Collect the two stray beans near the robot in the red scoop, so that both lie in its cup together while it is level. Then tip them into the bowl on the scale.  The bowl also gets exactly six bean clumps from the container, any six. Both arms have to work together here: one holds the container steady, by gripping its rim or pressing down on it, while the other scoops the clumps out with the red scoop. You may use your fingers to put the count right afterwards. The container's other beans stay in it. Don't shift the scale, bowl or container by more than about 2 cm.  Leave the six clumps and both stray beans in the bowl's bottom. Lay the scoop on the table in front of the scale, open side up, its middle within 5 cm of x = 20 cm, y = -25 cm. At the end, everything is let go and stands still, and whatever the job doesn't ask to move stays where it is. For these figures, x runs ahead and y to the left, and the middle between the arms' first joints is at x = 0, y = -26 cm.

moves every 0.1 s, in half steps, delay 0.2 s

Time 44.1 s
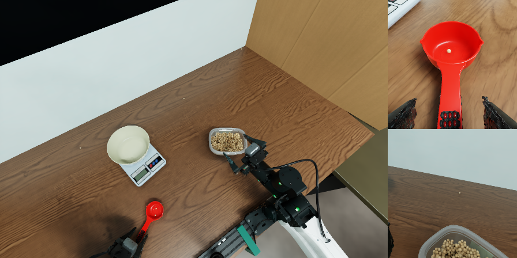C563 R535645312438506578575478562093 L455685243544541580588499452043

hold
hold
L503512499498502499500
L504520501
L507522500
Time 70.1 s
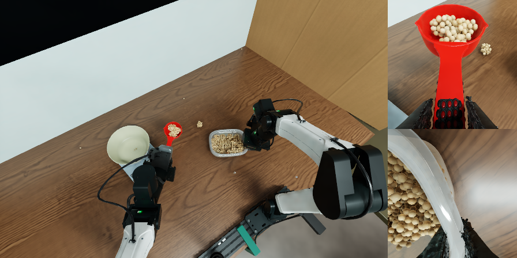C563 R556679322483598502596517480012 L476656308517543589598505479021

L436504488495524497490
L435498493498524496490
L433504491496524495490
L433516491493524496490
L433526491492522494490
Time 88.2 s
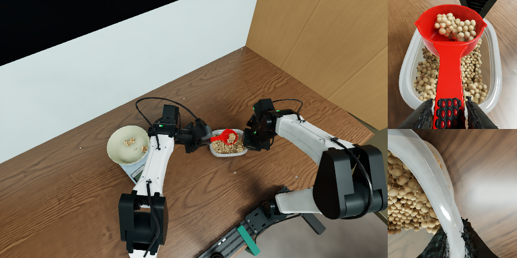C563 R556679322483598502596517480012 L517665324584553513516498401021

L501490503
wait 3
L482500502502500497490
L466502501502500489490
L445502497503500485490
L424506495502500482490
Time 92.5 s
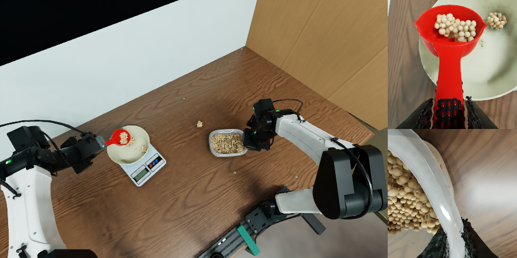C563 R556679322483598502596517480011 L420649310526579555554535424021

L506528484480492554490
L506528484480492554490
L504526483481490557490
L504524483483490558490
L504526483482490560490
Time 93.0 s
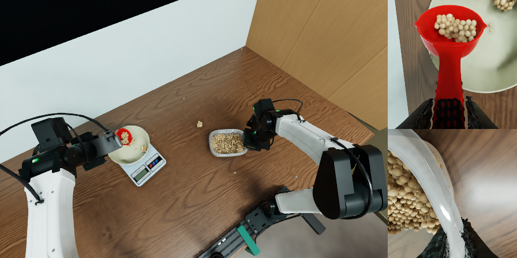C563 R556679322483598502596517480011 L425646311498585553540550423021

L505526482482490560490
L502526482483490561490
L503528481482490563490
L502526479482488563490
L502526479483488565490
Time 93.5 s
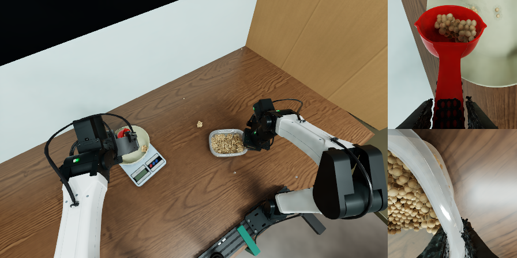C563 R556679322483598502596517480011 L432646312470580552521558422021

L502526479483488565490
L501526477484488564490
L498524474485486558490
L493522474485486550490
L486520474484488538490
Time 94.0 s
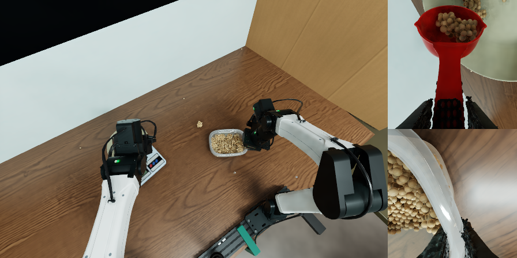C563 R556679322483598502596517480011 L438648313445567550501561421021

L487522477487488534490
L492528480487490534490
L501534481485492536490
L503538481483492537490
L499540480482490531490
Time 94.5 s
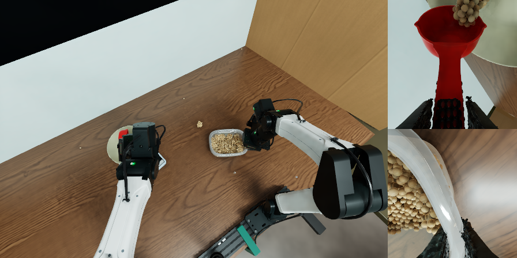C563 R556679322483598502596517480011 L439646312432555549492561421021

L492542480482490524490
L489546481483490518490
L488550482483492515490
L490550483482492512490
L491550484482494512490
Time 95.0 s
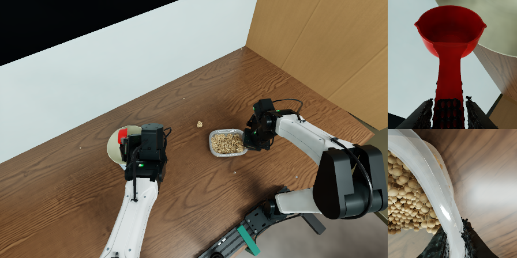C563 R556679322483598502596517480011 L440645312427548548487560421021

L494542487486494510490
L497526491490496508490
L498506496
hold
hold
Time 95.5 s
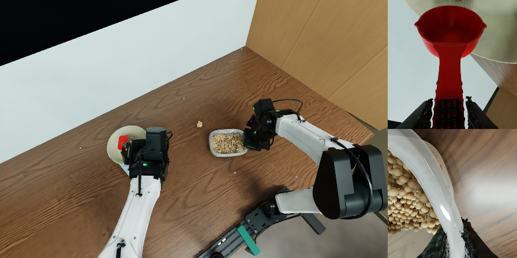C563 R556679322483598502596517480011 L439651310423548543486553416021

hold
hold
hold
R500500500500500500520 L494486498504502486490
R500500500500500500520 L487472494510504475490
R503500499500500500512 L487452491516506465490
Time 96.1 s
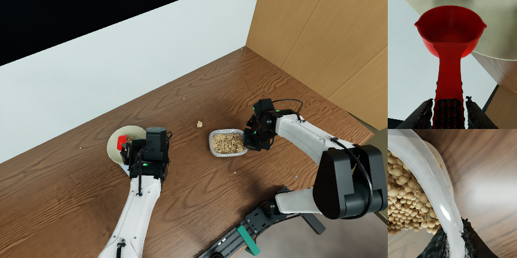C563 R556679322482598502596518480015 L439651310422547542486552416021

L487422491525506459490
R504480501 L497408486530504455490
R506460502 L509408487531506454490
R506440509 L519418482532504452490
R507426522510498499500 L526428479531504451490
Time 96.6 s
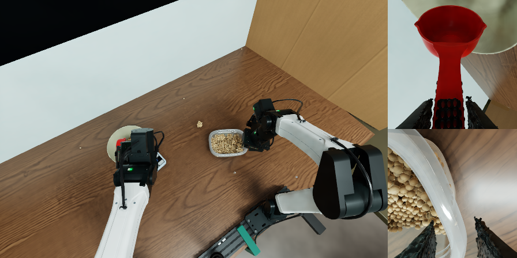C563 R556679321482598500596518480030 L437647305433560544494554416021

R494418530516488498500 L532440473531502451490
R480418533517480497500 L536450468528502451490
R462430542516472494500 L540466462526502450490
R447444546516468494500 L540484455522502450490
R442466548513468492500 L543498454517502449490
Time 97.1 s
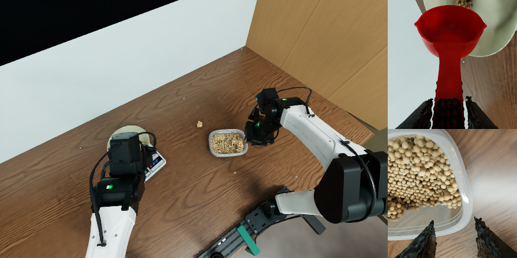C563 R554666323482598501597518485030 L442638299451569553508565424021

R443480546511468488500 L544504452516502448490
R442486548511468488500 L547508455516502448490
R442488550512468486500 L548510453516502448490
R442492550512468486500 L550514454516502448490
R440496549512468486500 L549514459516502448490
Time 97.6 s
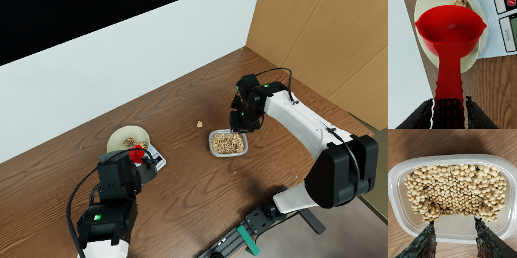C563 R540660333483599504598516507030 L448640289470575559525566429021

R440500549512468489500 L552514462516502448490
R442502550512468489500 L553516464516502448490
R442508550513468487500 L554520462514502447490
R440510549513468487500 L554522462514502447490
R440518549513466487500 L553524464511502447490
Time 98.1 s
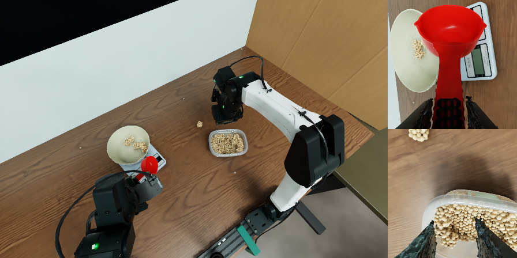C563 R526661342486599507595511528030 L456647280490577563542560432021

R442522550515466488500 L555526465511504447490
R453536545515466488500 L557528466511504447490
R459546540515466488500 L558530464510506446490
R478534526511476491500 L558532464508506445490
R492514516507484493500 L557534466508506445490
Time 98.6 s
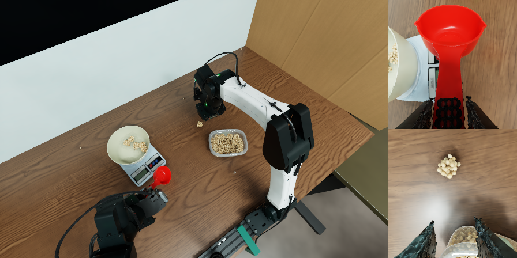C563 R513668350489599510588505547030 L464657272511574566557550435021

R499496512506492494500 L558536467507506447490
R499494512506496494500 L557536466505508446490
R499494512506496494500 L556540467503508445490
R499496512505498496500 L554542469502508446490
R501498506 L556552467499510444490
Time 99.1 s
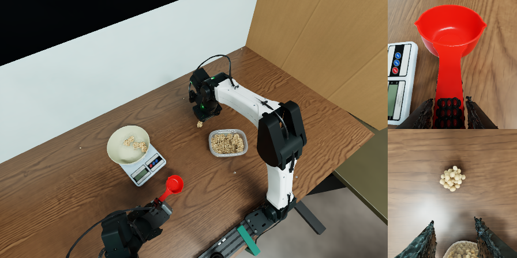C563 R511671352490599511584502554030 L472668266531566569568536436021

L552556465496510445490
L548556467495512446490
L543548471495512451490
L537538474493512457490
L529518478493510467490
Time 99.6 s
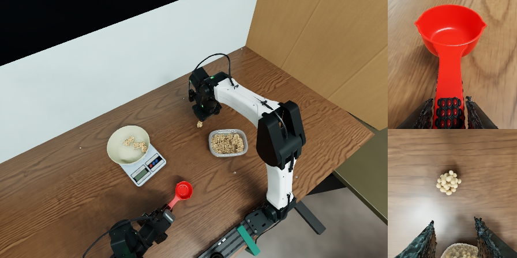C563 R511671353491599513584500555030 L479681262549553569573519434021

L523510484496508471490
L516506491501508474490
L514512490498506474490
L515510488498506477490
L514506490499506480490
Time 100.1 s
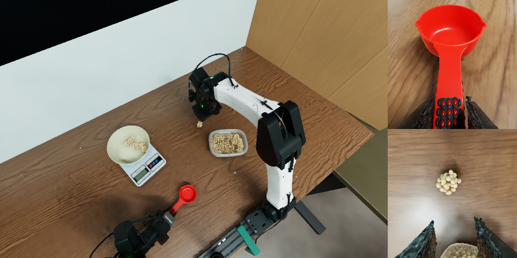C563 R511671353491599513584500555030 L482688261558547567573507432021

L512506489497506479490
L511506491498506482490
L510510492498506482490
L507506493496504485490
L503504495495502489490
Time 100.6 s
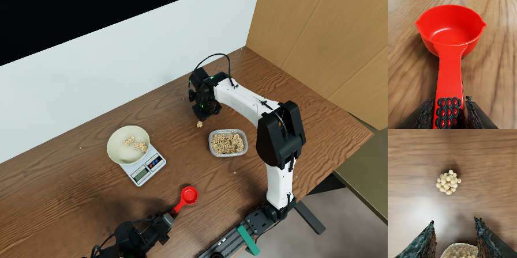C563 R511671353491599513584500555030 L484691260564541566571502430021

L501502496494500494490
L501502496494500494490
L501502496496500492490
L499502497496500492490
L501502496494500494490
hold
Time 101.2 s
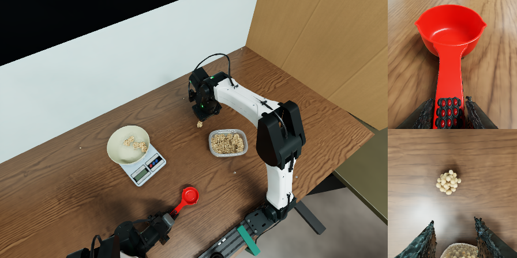C563 R511671353491599513584500555030 L484691260566539565570499429021

hold
hold
hold
R495512504495498497500 L499500502502498501518
R490524508488498492500 L499500502502498501518
R483542510485498490500 L500472500500500500515
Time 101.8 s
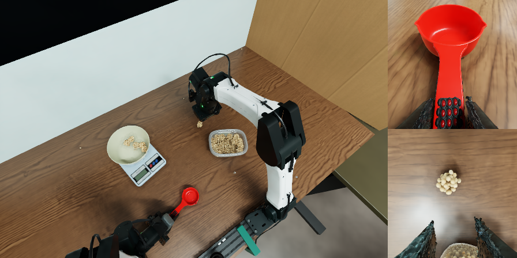C563 R511671353492599512584500555030 L484691259566539564570497429022

R481554511485498490500 L503440499
R484552509485498490500 L497414505504502508500
R489548505485498490500 L491410506504502515500
R495542504492498494500 L482408512508504524500
R496538502 L476410522513506528500
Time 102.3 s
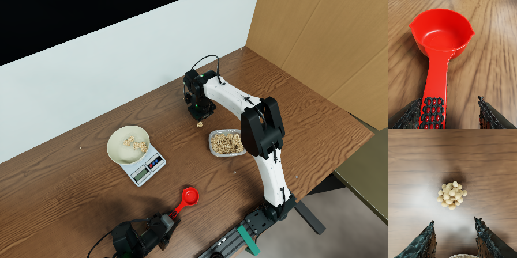C563 R509680355500600501583500556030 L485685254566547559572484432037

R498526499 L476430525519506525500
R499526497 L477440523517506521500
R503534492 L482450512509506518500
R505538489 L483446515512506518500
R507538486493498496500 L482448519515506517500
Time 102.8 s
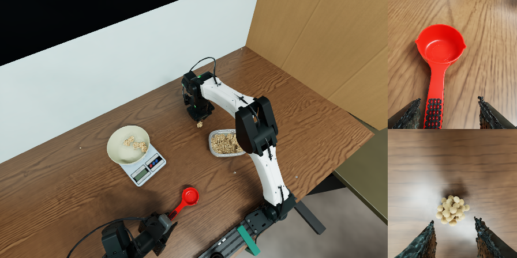C563 R507683357499600501583500556030 L483675254562555555572487432037

R508534484493498496500 L485456519514504514500
R507534486495498497500 L489466519515504510500
R506536487 L492472519516504508500
R507538486495498497500 L495476518514504504500
R507540486495498497500 L496476517514504504500
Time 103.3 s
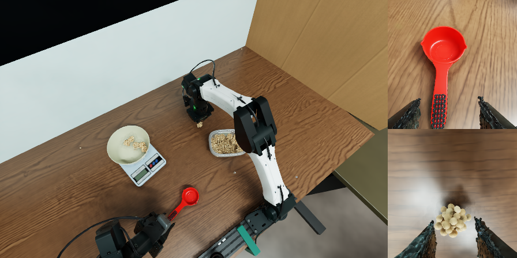C563 R507686357499600501583500556030 L481670253559559555572491431037

R508538484493498496500 L496476517514504504500
R508532484493498496500 L496476517514504504500
R508526484495498497500 L497478515512504503500
R507522486495498497500 L498484511509502501500
R507520486495498497500 L501490506
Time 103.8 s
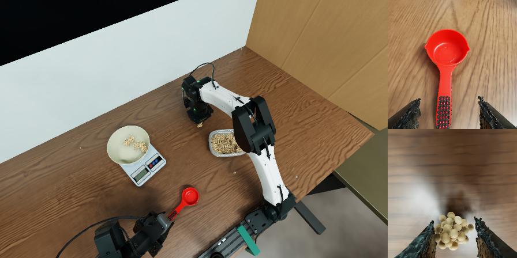C563 R507689357500600501583500556030 L480669254558559556572495430037

R506518487 L502492504
R506516487 L503496502
R503510492
R502506497
hold
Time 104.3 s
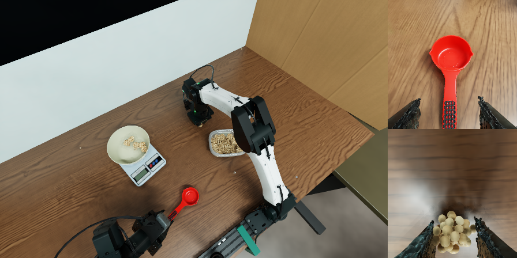C563 R508691355501600499583500556030 L480667256558558557571498430037

hold
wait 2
R500500500500502500485
R500500500500502500485
R500500500500502500493
R500500500500502500494
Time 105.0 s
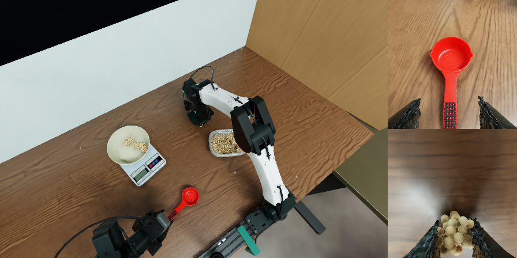C563 R508692355501600499583500556023 L480667256558557558571498430037

R500500500500500500494
R500500500500500500494
R500500500500500500504
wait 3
R499488502
R498478503
R496466507
R491454513
R488442518507500504500
R489436517505500503500
R489428517507500504500
